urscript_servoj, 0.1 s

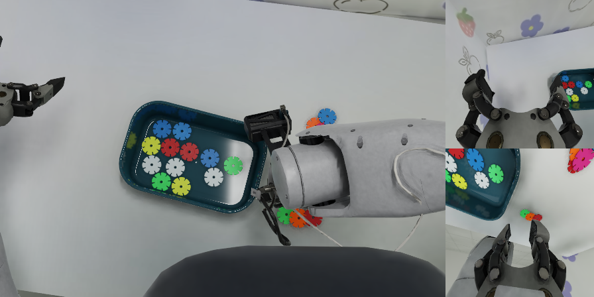R joints 26 -73 -46 -112 67 42 17, 297 -65 103, 1 7 -100, 29 -95 -6, 40. L joints 83 -84 -117 -118 61 -35 -69, 458 347 219, 79 -21 -57, -27 -96 -2, 121. Camera 187 30 1020, 19 1 -98, 5 -100 0
servoj([0.4504, -1.2762, -0.8023, -1.9528, 1.1627, 0.7300, 0.2881]) # right
rq_move(171) # right
servoj([1.4479, -1.4696, -2.0435, -2.0526, 1.0720, -0.6058, -1.2125]) # left
rq_move(0) # left

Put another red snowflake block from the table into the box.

servoj([0.4661, -1.1912, -0.8797, -2.0419, 1.0965, 0.6884, 0.2429]) # right
rq_move(170) # right
